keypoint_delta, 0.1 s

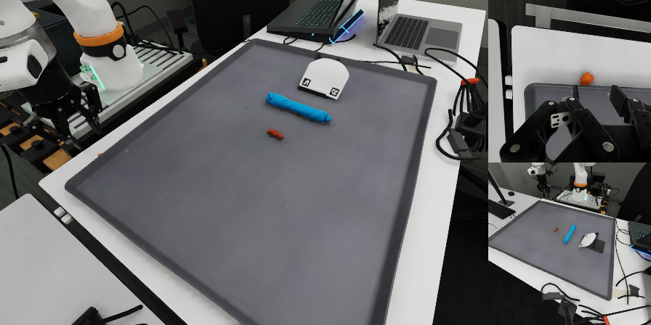R -344 341 361, -2 100 4, 49 -3 87, 46. Camera 412, -3 77 63, 100 4 0

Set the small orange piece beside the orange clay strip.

R493498506502498498502501488
